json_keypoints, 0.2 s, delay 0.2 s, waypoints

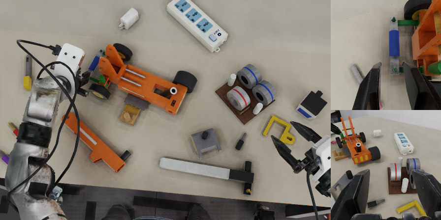R 305 -215 160, 68 71 -20, 72 -69 0, 48. L 417 247 62, 65 -16 -74, -28 -96 -4, 25. Camera 60 -6 935, 32 5 -95, 15 -99 0
{"right": {"points": [223.1, -300.1, 183.7, 280.0, -191.8, 159.7, 329.1, -239.0, 159.7]}, "left": {"points": [339.0, 265.4, 150.8, 410.9, 225.4, 60.7, 423.3, 268.1, 62.6]}}

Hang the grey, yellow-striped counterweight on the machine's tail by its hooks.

{"right": {"points": [223.3, -300.5, 183.6, 280.3, -192.2, 159.3, 329.4, -239.4, 159.5]}, "left": {"points": [314.9, 262.3, 215.4, 363.5, 202.3, 120.8, 381.8, 243.0, 115.1]}}
